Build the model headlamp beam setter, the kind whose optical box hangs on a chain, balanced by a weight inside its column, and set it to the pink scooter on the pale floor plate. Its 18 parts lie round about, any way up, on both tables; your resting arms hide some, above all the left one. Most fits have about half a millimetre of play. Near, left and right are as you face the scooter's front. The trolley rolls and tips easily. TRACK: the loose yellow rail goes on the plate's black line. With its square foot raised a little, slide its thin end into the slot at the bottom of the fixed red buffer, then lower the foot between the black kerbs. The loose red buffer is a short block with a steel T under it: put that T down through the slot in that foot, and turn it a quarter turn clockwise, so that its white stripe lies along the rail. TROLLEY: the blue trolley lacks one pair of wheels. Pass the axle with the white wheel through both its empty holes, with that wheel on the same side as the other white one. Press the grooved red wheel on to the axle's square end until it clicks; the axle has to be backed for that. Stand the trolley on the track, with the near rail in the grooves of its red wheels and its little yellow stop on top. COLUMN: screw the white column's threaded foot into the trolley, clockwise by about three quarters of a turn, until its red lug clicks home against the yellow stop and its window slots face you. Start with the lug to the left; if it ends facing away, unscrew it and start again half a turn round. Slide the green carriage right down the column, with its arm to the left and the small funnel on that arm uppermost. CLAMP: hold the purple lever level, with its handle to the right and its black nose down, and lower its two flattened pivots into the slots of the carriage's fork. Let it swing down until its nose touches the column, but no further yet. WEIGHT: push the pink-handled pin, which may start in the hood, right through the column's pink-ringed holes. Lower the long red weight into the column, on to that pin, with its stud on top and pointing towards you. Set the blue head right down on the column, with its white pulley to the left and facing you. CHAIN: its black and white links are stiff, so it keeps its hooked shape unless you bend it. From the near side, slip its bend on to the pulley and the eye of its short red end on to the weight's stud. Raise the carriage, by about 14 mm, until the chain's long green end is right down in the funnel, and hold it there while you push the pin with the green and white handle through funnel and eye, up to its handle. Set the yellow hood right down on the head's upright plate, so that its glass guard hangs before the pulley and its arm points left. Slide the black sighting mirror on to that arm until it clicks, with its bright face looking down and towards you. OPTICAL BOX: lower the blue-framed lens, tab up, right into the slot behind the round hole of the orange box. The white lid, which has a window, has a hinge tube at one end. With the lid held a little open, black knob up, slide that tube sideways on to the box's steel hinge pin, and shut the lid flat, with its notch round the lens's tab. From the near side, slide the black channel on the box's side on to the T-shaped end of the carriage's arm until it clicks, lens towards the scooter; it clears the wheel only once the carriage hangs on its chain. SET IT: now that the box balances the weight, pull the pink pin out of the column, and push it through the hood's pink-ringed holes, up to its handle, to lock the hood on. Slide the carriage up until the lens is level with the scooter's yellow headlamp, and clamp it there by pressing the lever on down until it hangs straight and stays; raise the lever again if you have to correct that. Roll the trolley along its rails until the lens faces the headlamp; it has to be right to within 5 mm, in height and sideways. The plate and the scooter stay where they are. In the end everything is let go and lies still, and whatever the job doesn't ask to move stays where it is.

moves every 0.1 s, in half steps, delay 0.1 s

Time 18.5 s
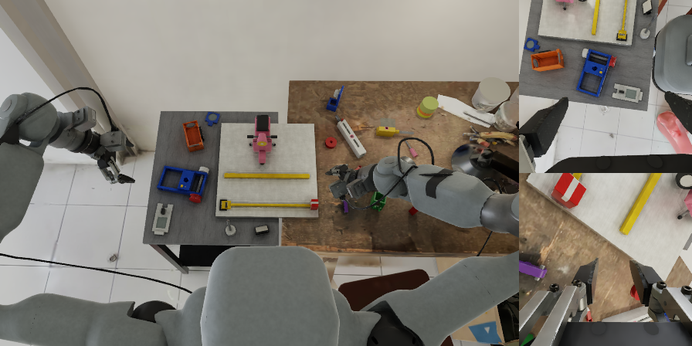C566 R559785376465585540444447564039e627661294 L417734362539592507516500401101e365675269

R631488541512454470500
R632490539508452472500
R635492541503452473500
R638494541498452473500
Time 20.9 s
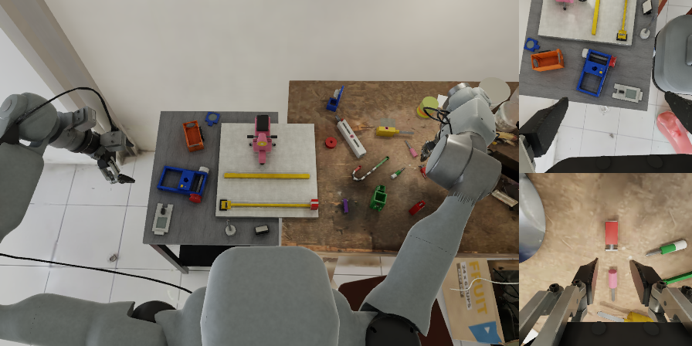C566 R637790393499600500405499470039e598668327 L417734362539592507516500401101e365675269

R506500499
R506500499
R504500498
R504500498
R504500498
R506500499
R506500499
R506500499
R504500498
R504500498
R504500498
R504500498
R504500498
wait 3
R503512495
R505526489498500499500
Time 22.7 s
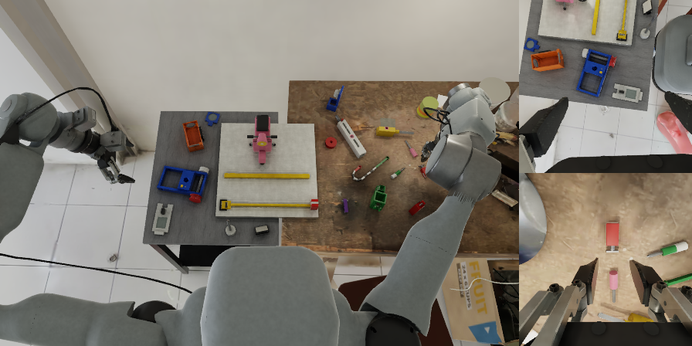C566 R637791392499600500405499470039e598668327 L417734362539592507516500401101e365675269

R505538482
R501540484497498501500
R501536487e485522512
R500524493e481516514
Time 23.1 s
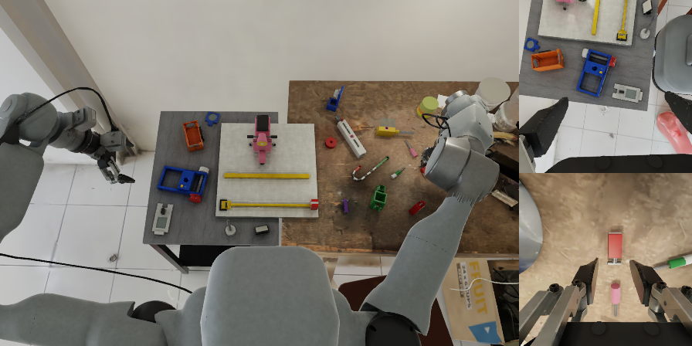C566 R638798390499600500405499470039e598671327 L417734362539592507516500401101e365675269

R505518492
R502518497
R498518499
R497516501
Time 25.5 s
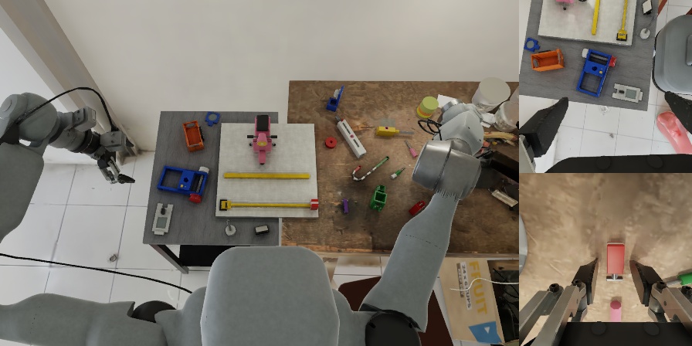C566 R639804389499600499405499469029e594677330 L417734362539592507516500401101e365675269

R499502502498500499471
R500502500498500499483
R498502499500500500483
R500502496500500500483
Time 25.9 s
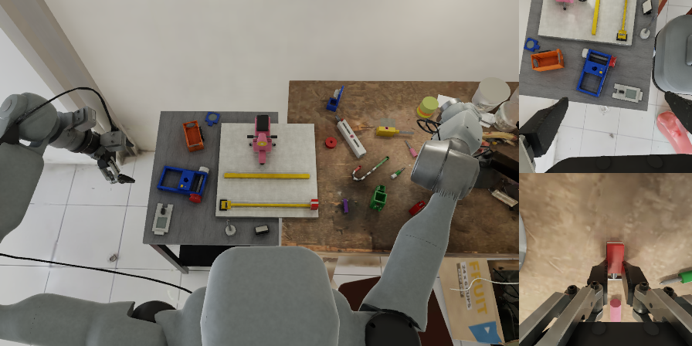C566 R638804389500600499405500469018e594677331 L417734362539592507516500401101e365675269

hold
hold
hold
hold
R501496498 L514502497500496500460
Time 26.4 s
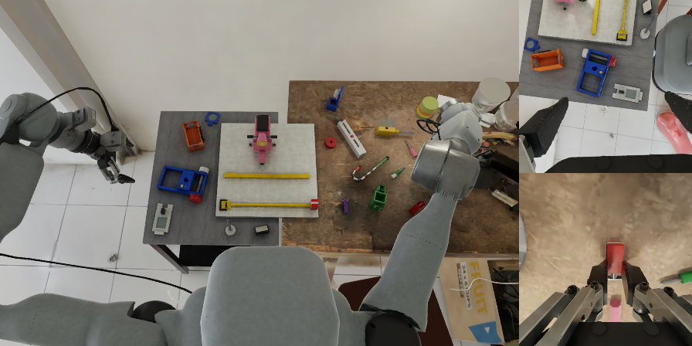C566 R638804389500600499405500469018e594677330 L417734362539592507516500401101e365675268

R501490498 L526506493501492498460
R491474496500504504490 L563514483502486494460
R482460495499508509490 L593522477503480492460
R467460493500516514490 L600524469502482494471
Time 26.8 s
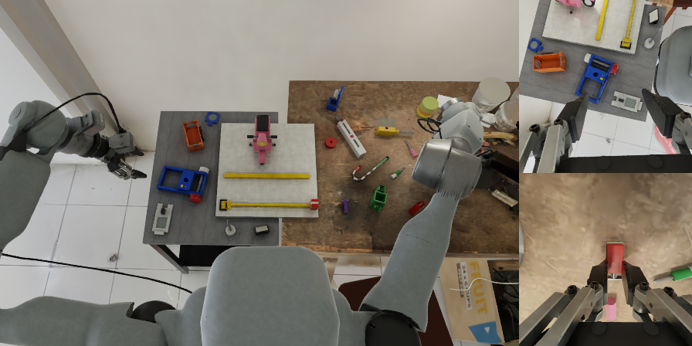C566 R636802388497600498404497471018e594675330 L425735361541591512527501404055e365676266

R456468486501520520490e499468494 L593524469503482495483
R440474483500524526490e500470493 L588522473503482495495
R439476477497526527490 L587526472502480497500
R428476480498528532490 L587530468502476497500e523394486
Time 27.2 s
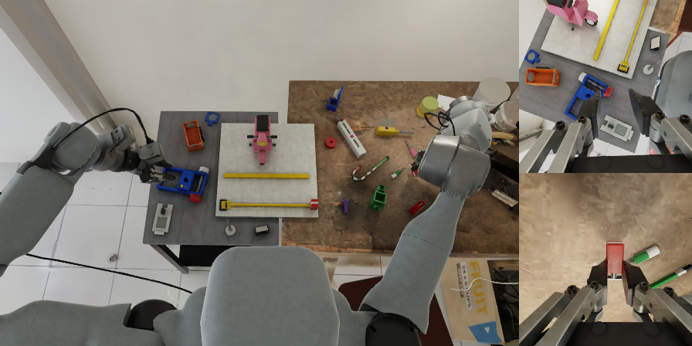C566 R624795385479598500403479488018e595668328 L445739358544587521541502409032e366670263

R423478479500530533490 L582532460499478497500e522420495
R426480481498528532490e506478490 L575528465499482497500
R429480481497524531490e499482494 L576524470502486497500
R439482477496522528490 L578524471502486497500e518464531
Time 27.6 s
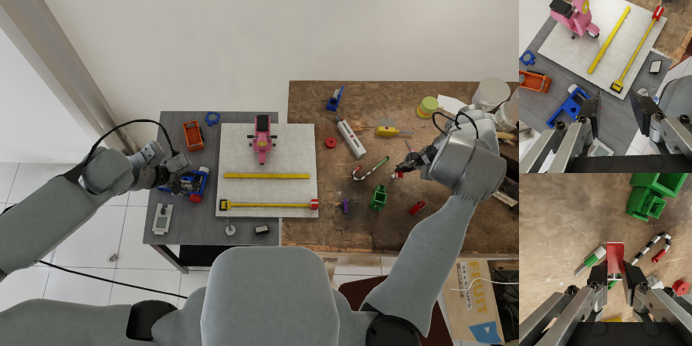C566 R610792382459591505409459504018e598664325 L459743354542586529554502416032e369658264

R436480478498522529490 L578522471500486496500e529444540
R433480478498522532490 L573524471499486497500
R429480481498522532490e504490493 L573524471500486496500
R429480481497522531490e498492499 L576524470500488496500
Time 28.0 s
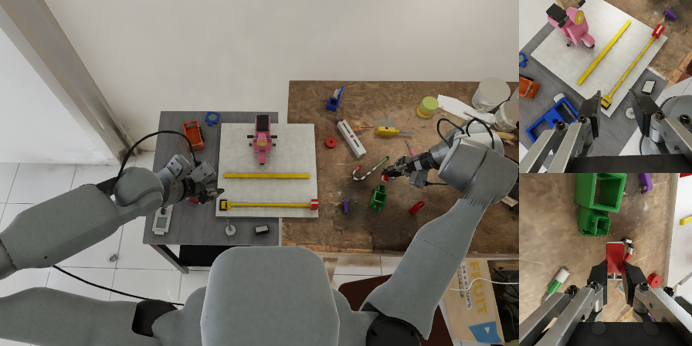C566 R597788378442580512422441519018e601662323 L473747351541584536565501424032e374650272

R434484477495520530490 L576524470500488496500e557446577
R433482478497520531490 L570522472502488497500e561454579
R430480479496520533490 L561522472501488498500
R426478481496520533490 L552516474499492497500
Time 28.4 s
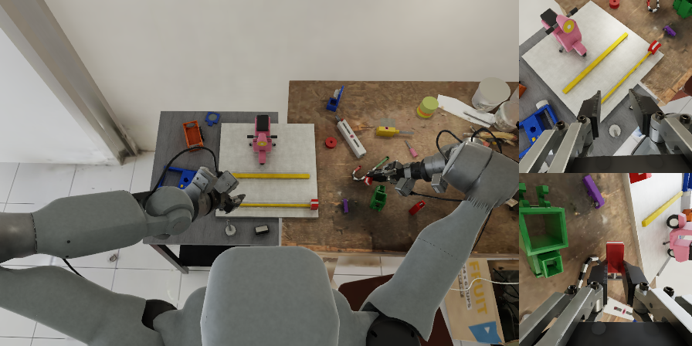C566 R583785374428567520440426531018e603661321 L487750348540581543573500432032e384641286

R426478481495520534490e509506497 L545512479499496497500
R426478479495518534490e509510497 L530508486
R427484477493518533490 L519508489500498500500
R406478473489522543490 L509504494
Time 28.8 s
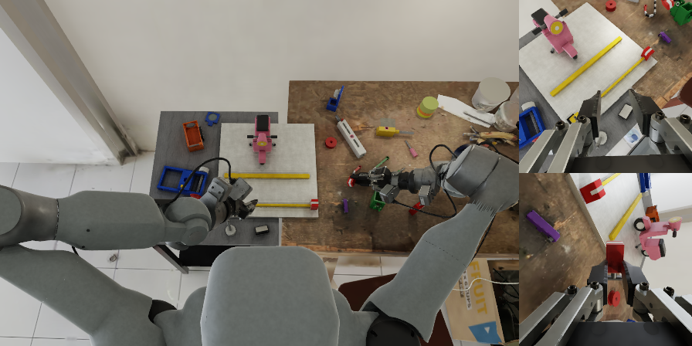C566 R566780371417546530467415541018e606663319 L494752346539580545577499436032e391639296

R386470467485526552490 L505502492
R374470462480528554490e543544478 L500502496
R374470462478526553490e547552475 L500502496
R373462464475526553490 L500502496
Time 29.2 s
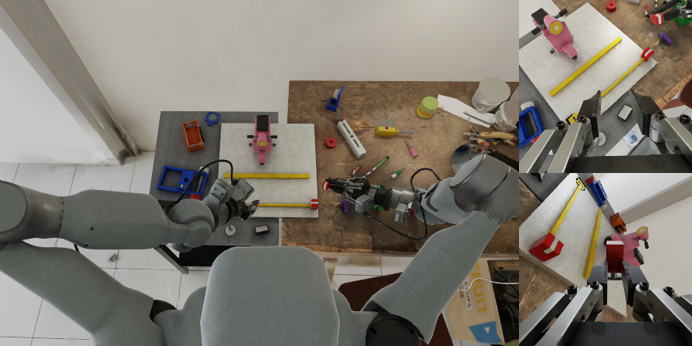C566 R546775366412523541502415552018e611669318 L495752345539580545576499436032e392639297

R373464464472526551490 L500502496
R374468462467524548490e513560499
R371470460462522545490e512564496
R386466467461522539490
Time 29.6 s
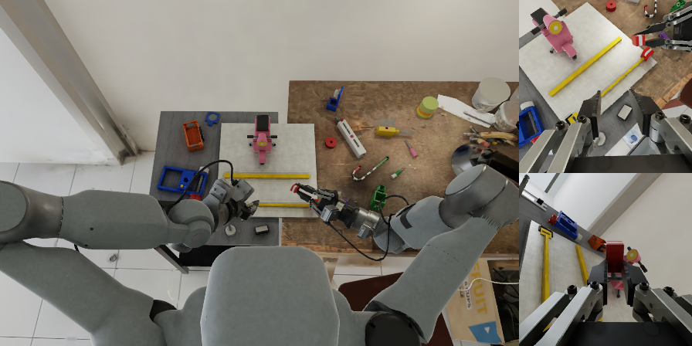C566 R522768360417503556540434564018e613680317 L495752345539581545576499436032e392639297

R390468468461518535490
R419476474472510525490e494538506
R449486479483504515490e510532492
R485494497491504506490
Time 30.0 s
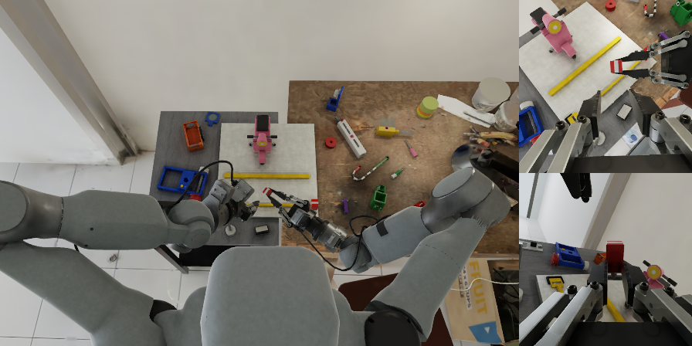C566 R503763355424501565559461570018e612688319 L495753345539581545576499435032e392639297

R494496498
hold
hold
hold
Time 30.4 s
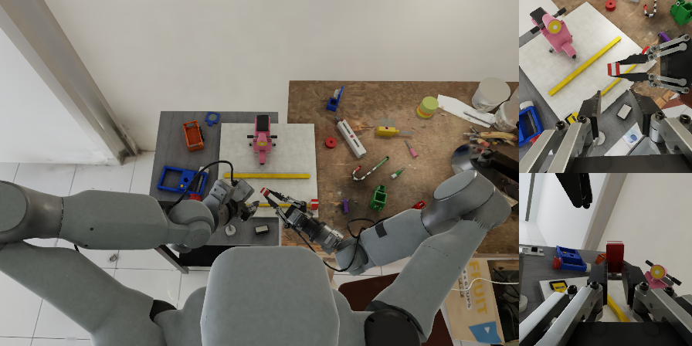C566 R502763355424501565560463571018e613690319 L495753345539581545576499435032e392639298

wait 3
L510506511499500497500
L519510522
L526516531501502498500
L526516531502502497500
L522516526
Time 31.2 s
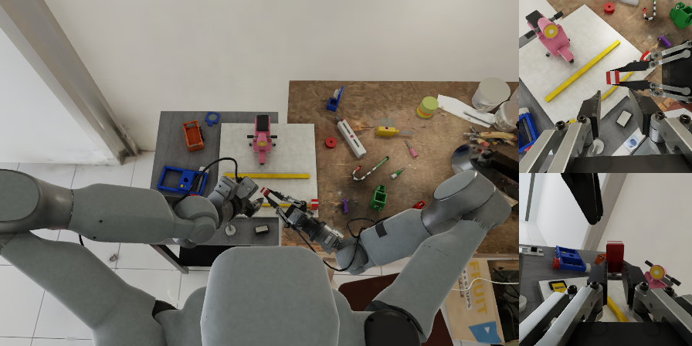C566 R502763355424501565560463571018e613690319 L499755348541580545576498435032e395640302

L514510519
L512510515e505512518
L510510514e504514517
L510512511
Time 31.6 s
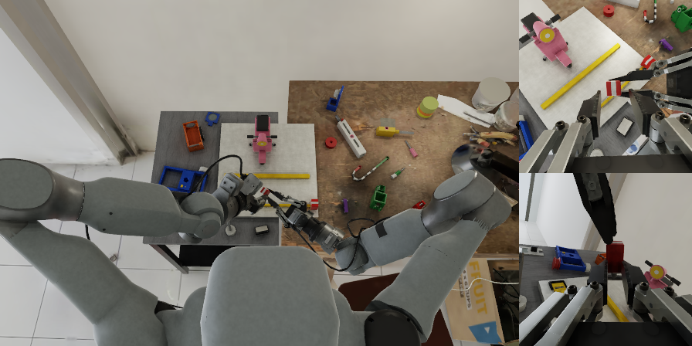C566 R502763355424501565560463571018e613690319 L501758351541579545576497435032e398642307

L510510511
L506506509
L503506509
L505508510
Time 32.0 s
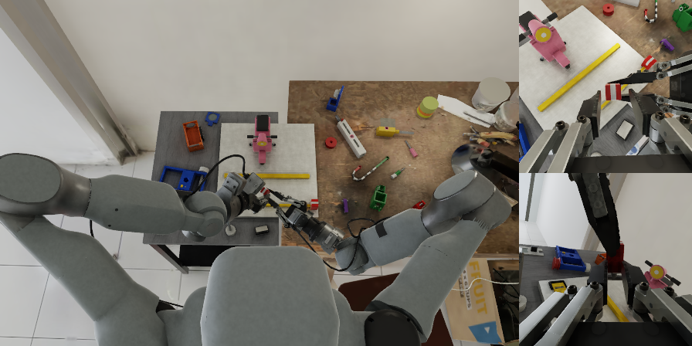C566 R502763355424501565560463571018e613690319 L503760353541579545576497435032e400644310

L506508509
L503504507
L501500506
L501498506
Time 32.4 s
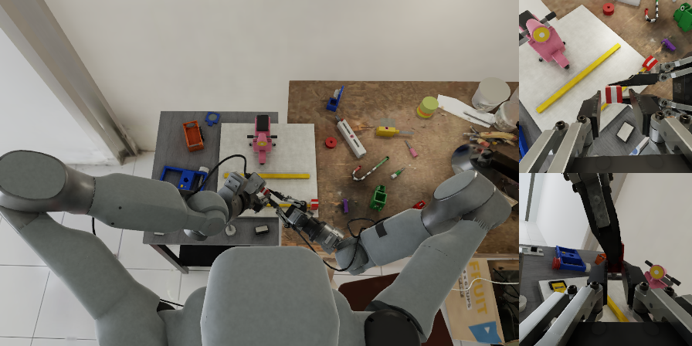C566 R502763355424501565560463571018e613690319 L503761353541579545576497435032e401645311

L501498506
L502498504
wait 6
L499502502501502498468
L501502503501502498468
L497504501498500499479
L500502500498500499483
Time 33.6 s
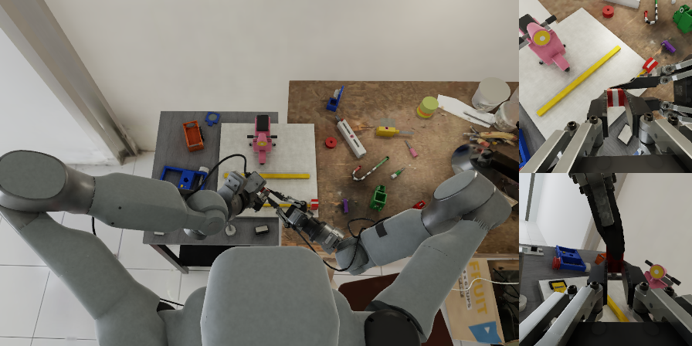C566 R503763355424501565560463571018e613690319 L504761354542579545575497434018e400645312

L498502499500498500483
L498502499500498500483
hold
hold
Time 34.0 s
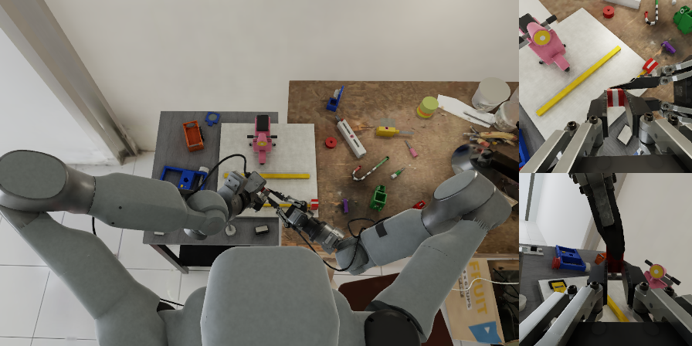C566 R503763355424501565560463571018e613690319 L504761354542579545576497435018e400645312

hold
R498500499500500500514
R498500499500500500509
R498500499500500500507
Re506506494
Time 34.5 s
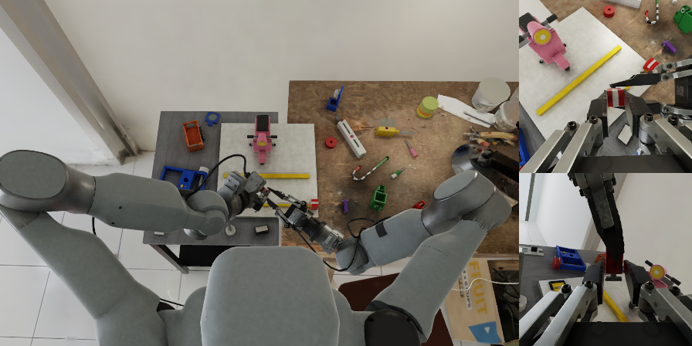C566 R502763355424501565560463571025e613690318 L504761354542579545576497435018e400645312

R504500498e512508489
R509502494
R518504487
R525508480
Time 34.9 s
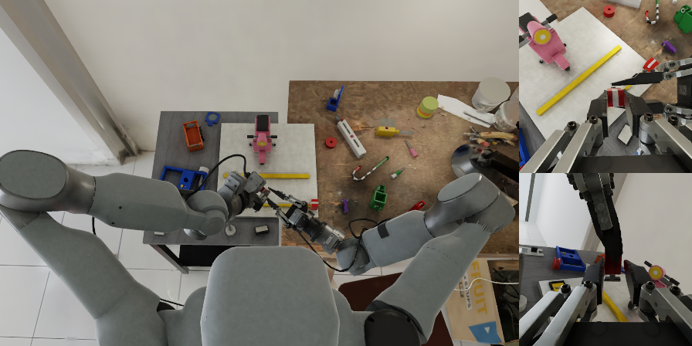C566 R503762354424501565560462571026e615690317 L503761354542579545576497435018e400645312

R529526481499504497500
R526542486499508494500e516532482
R518574497499510490500e498554496 L490508501496494502490
R510592511499514490500 L479516503493488503490
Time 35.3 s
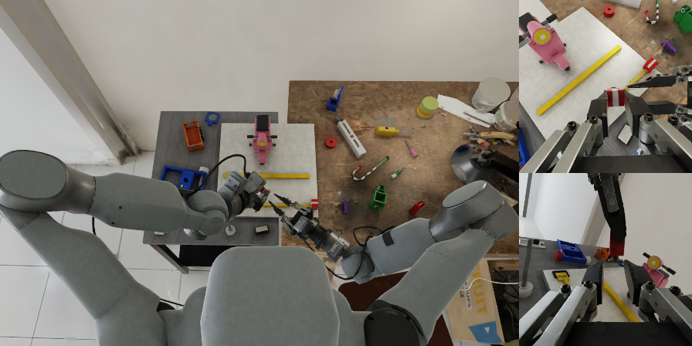C566 R508769351427503568561460568026e616696315 L503762354541580545577497436018e401646312

R500596514499512490500 L452538508486472507490
R497592515499512490500 L429558511476458511490
R500566512501508491500 L415572514473450513490
R498542506499504494500 L405576518471446515490e495548526
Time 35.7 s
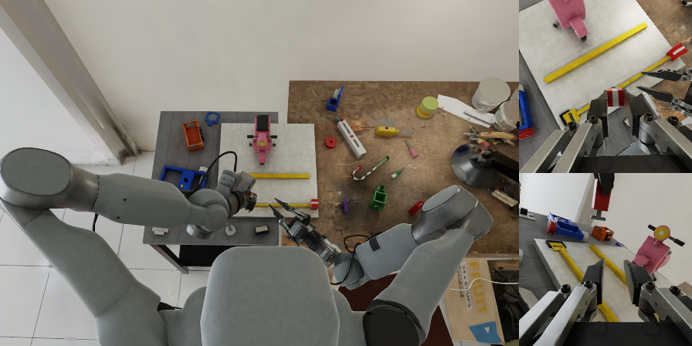C566 R508786354432507573564456563026e611707317 L489773355523589540591494460018e401649315

R502520504 L408576517474448514490e490560527
R499508502 L415576517475448513490
Re485498512 L439564513480462509490
Re485498512 L460550515488476507490e486560515
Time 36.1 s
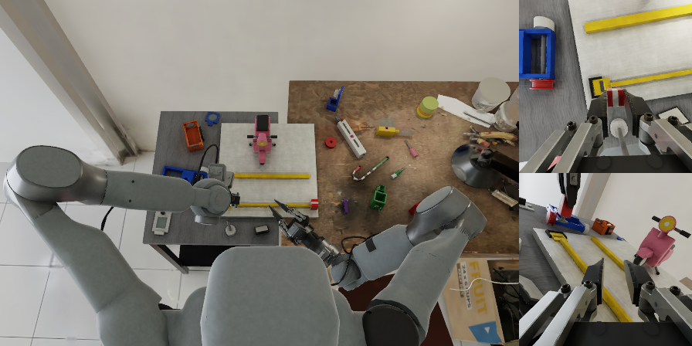C566 R508788355433508574564456563026e610709318 L473786356504596529600498490018e400657319

L480532509495488504490e478558505
R504504500 L496520502
R503502499 L502506504
L500502504
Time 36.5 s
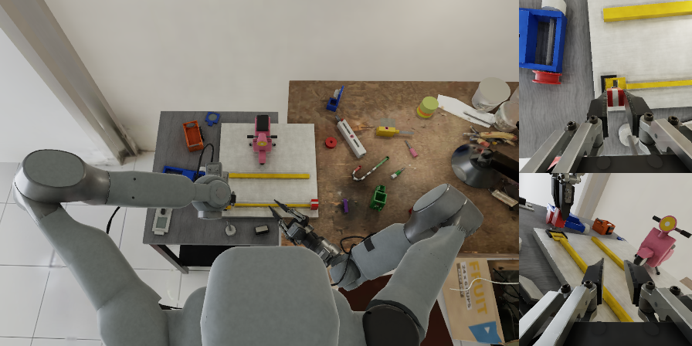C566 R508788354433508574564456563026e608709319 L470792356500597525600501498018e398665320

L500500504
L500498504
L501498506
L501498506
L500498504e494508498
Le494508498
hold
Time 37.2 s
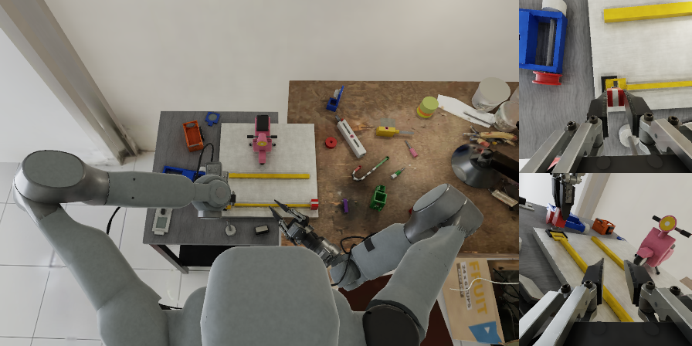C566 R508788354433508574564456563026e608709319 L469792357500597525600501498018e398666320

hold
hold
L503500507
L503502509
L505508508e490526501
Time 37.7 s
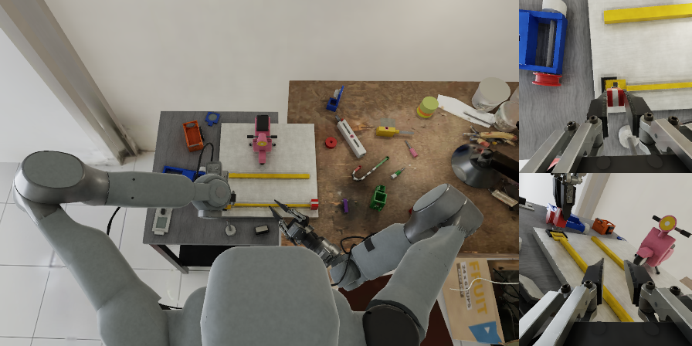C566 R508788354433508574564456563026e608709319 L470792357500597525600500498018e397667320

L504512505e487536499
L503512502
L502512501
L499512502
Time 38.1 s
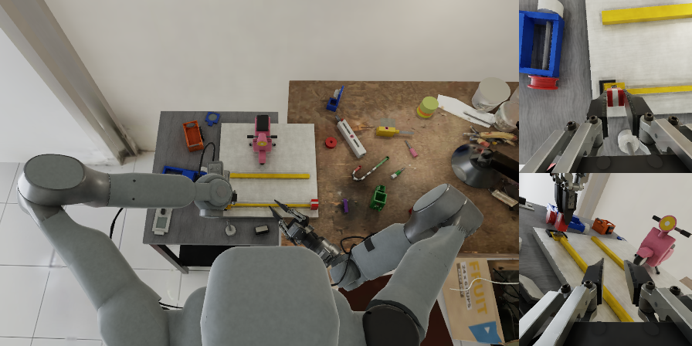C566 R508788354433508574564456563026e608709319 L470794358500597525600501498018e396672320

L500514500e488528497
L500514500e488532497
L501514498
L500508500
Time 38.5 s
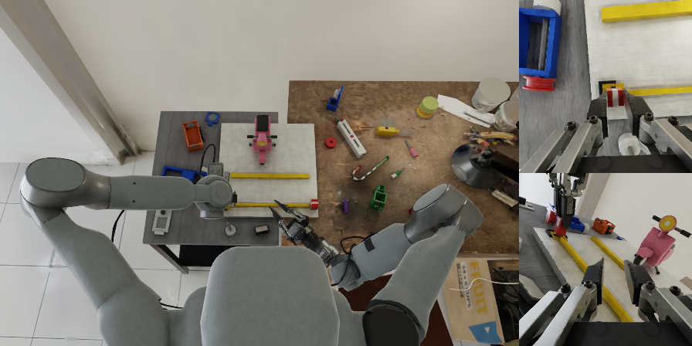C566 R508788354433508574564456563026e608709319 L470796358500597525600501498018e395676320

hold
hold
hold
L502500501501512498490
L502500501500526500490
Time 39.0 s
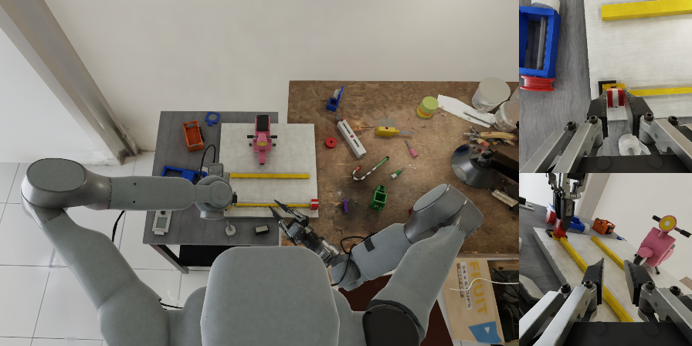C566 R508788354433508574564456563026e608709319 L470797359501597526600500495018e394676320

L498498499500534500490
L499498497500536500490e480498480
L499498497500536500490
L501498498500536500490
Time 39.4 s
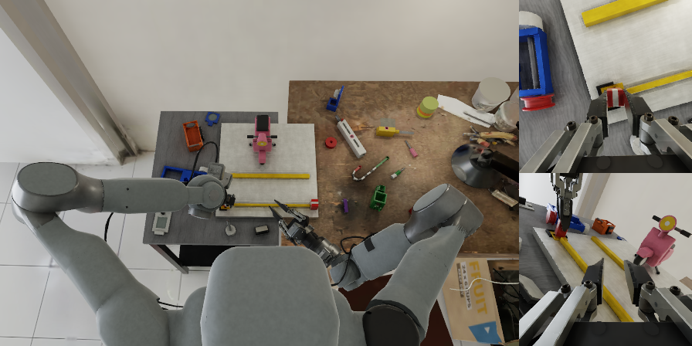C566 R508788354433508574564456563026e608709319 L471797359508597525595500469018e391675317

L500498500500536500490
L500498500498534499490
L500498500498534499490
L499498502500536500490
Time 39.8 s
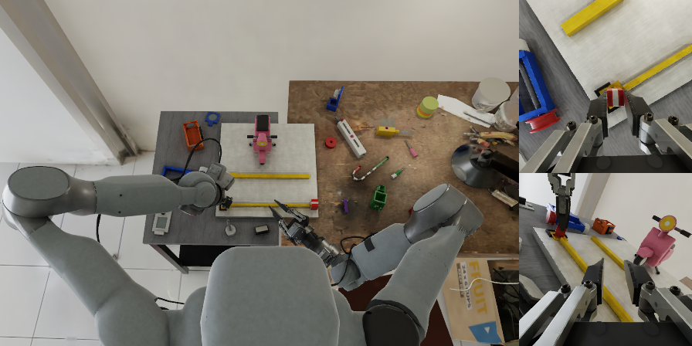C566 R508788354433508574564456563026e608709319 L471797359513597522585500448018e389673314

L500498500500536500490e511464502
L499498502500534500490e519454507
L499498502500536500490
L499498502500536500490
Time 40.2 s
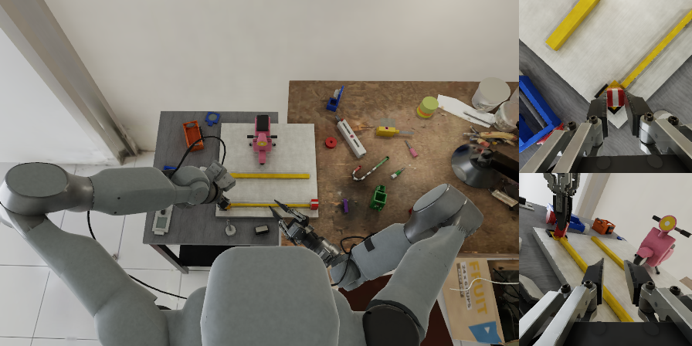C566 R508788354433508574564456563026e608709319 L471797358519597517569500427018e391668314

L499498502500534500490e527460510
L501498503502534501490e537450517
L499498502502536501490
L499498502500536500490
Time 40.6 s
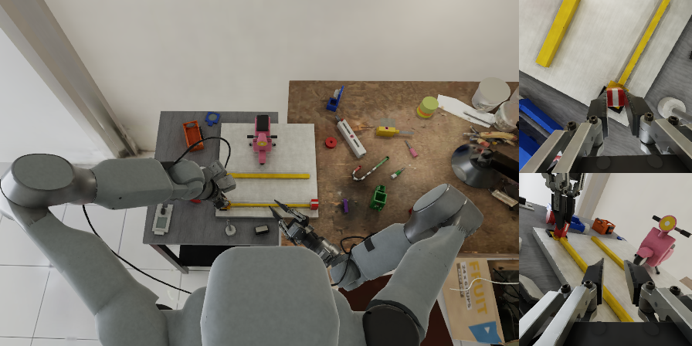C566 R508788354433508574564456563026e608709319 L472797358523597512545500410018e396661316

L501498503500536500490e532468513
L500498504500536500490e537468517
L500498504502536501490
L501498503500536500490
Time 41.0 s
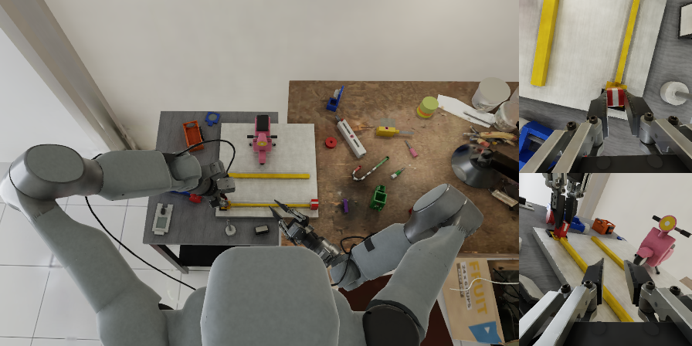C566 R508788354433508574564456563026e608709319 L472797358525597506523500403018e400657318

L501498503500534500490
L500496504500532500490
L500496504503518499490
L501498506
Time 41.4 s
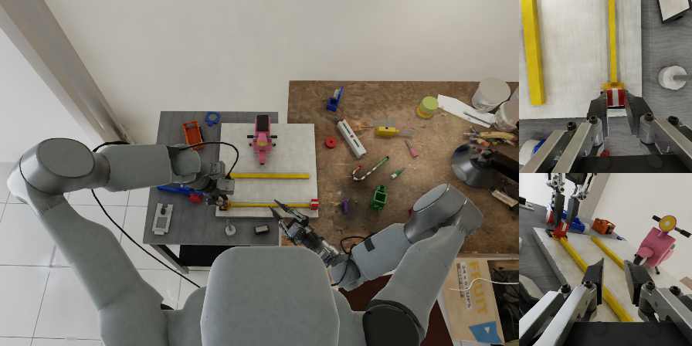C566 R508788354433508574564456563026e608709319 L472797358526597499500499400018e404655321

L501498506
L501496506
L501496506
L501498506
L501498506
L501496506
L501496506
L501498506
L501498506
L501496506
L501496506
L501498506
L501498506
L501496506
L501496506
L501498506
L501498506
L501496506
L501496506
L501498506
L501498506
L501496506
L501496506
L501496506500500500540
L500496504500500500540
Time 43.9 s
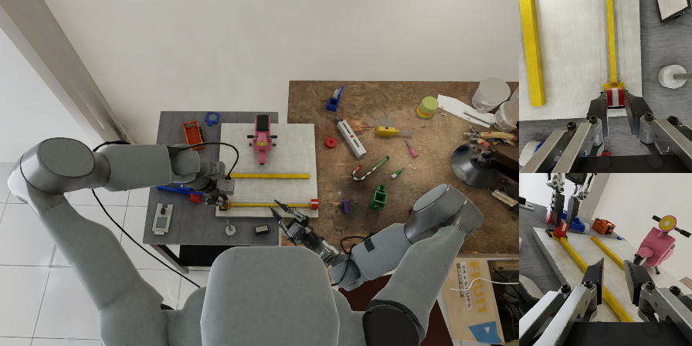C566 R508788354433508574564456563026e608709319 L472797358526597499499500400020e405655321

L500496504502500501539
L502498501502500501520
L501494498500502500507
L499488497
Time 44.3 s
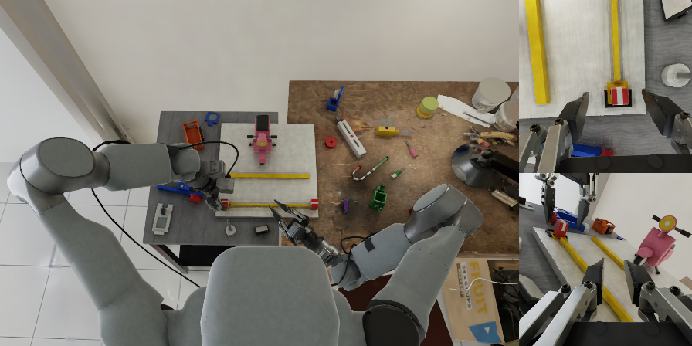C566 R508788354433508574564456563026e608709319 L471796359526597500499500400061e404654320

L493474500
L487464501502504501500
L481464507505518503500
L475470513508530505500
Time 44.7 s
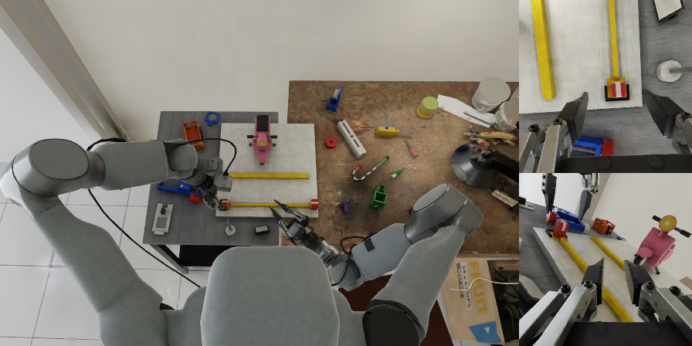C566 R508788354433508574564456563026e608709319 L470791359525597499495501400061e404651318

L465484525513544509500
L460492533514554511500e511490502
L457498534516556512500e509496504
L460498536517558511500
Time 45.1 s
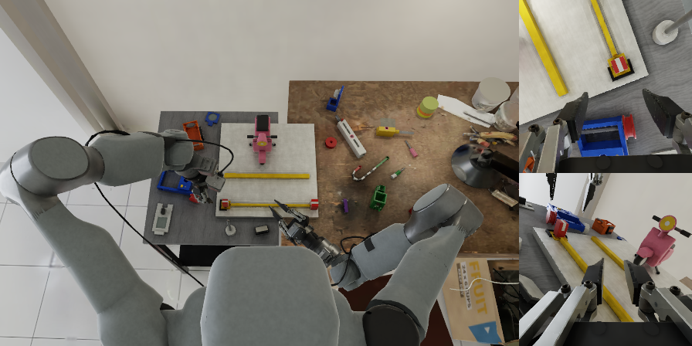C566 R508788354433508574564456563026e608709319 L463789363519598500461508408061e406647317

L459500531516560512500
L458498535516558512500
L458498535516558512500
L458498535516560512500e495500497
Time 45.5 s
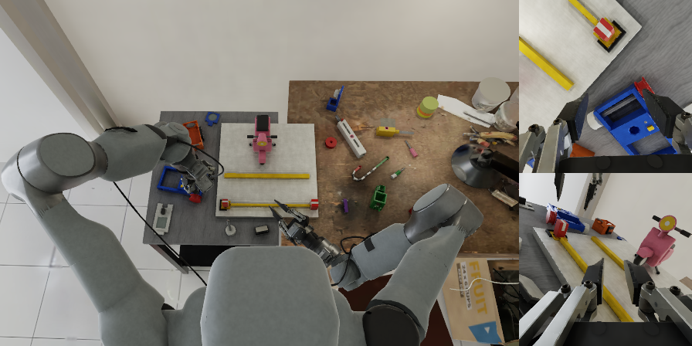C566 R508788354433508574564456563026e608709319 L454789370511599506421513440061e408646318

L460498533517560511500e487504494
L462500533518558509500
L460500529516558512500
L460500529514558511500
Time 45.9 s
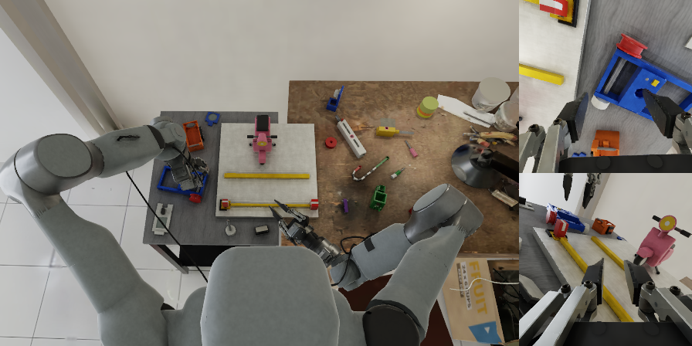C566 R508788354433508574564456563026e608709319 L445789377507599514402510482061e407646317

L464498529515554510500
L464498527513548509500
L476500515508532505500
L484500511505518503500
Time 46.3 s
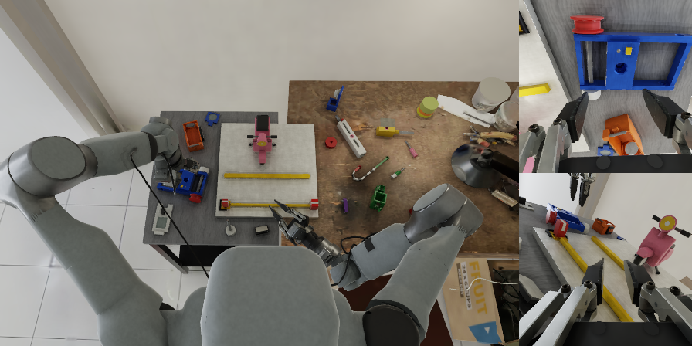C566 R508788354433508574564456563026e608709319 L440789382507598520401504514061e405646316

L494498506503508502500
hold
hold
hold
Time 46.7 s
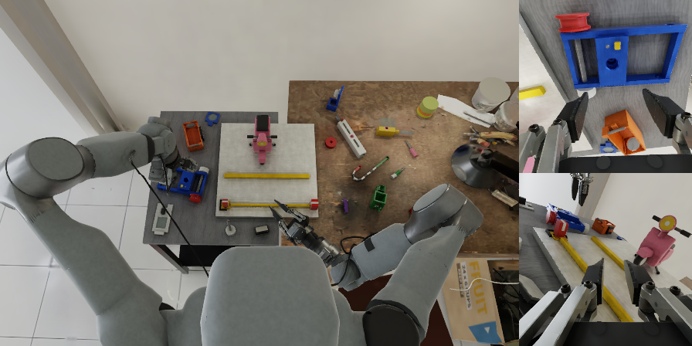C566 R508788354433508574564456563026e608709319 L438789383507597522402502520061e404647316

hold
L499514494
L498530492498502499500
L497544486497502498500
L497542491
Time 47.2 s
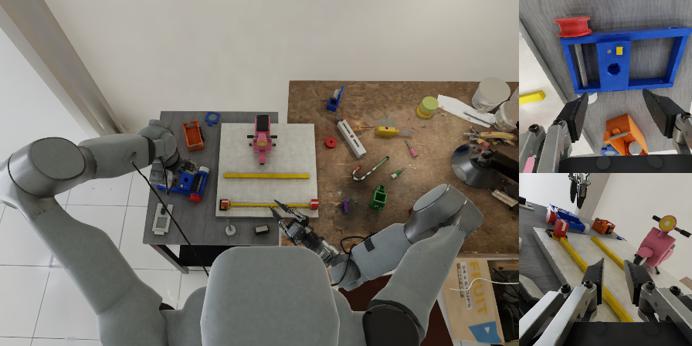C566 R508788354433508574564456563026e608709319 L438793382508597521402503521061e404649317

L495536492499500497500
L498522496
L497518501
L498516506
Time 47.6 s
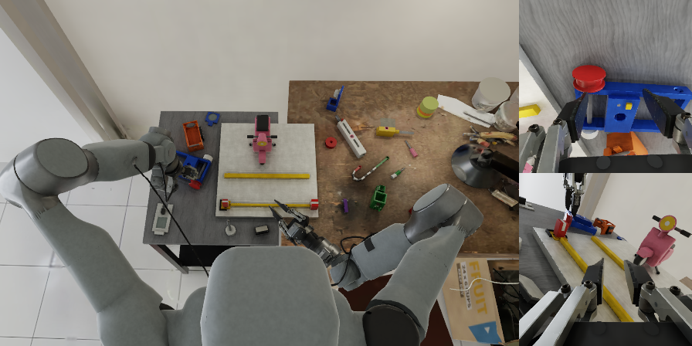C566 R508788354433508574564456563026e608709319 L438798382509597522402504521061e403652319

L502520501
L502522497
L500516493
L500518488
